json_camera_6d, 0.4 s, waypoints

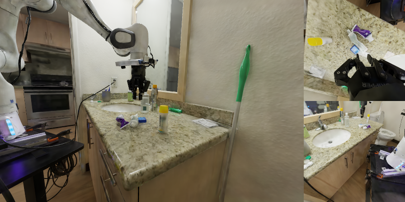R -76 -19 601, -6 99 15, -83 -13 54, 38. Camera 200, 3 -99 -15
{"arm": {"position": [-0.076, -0.019, 0.601], "rotation": [-0.553, 0.090, -0.828, -0.831, -0.132, 0.541], "gripper": 0.038}}

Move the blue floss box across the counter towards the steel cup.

{"arm": {"position": [-0.056, 0.011, 0.601], "rotation": [-0.824, 0.010, -0.567, -0.561, -0.153, 0.813], "gripper": 0.053}}
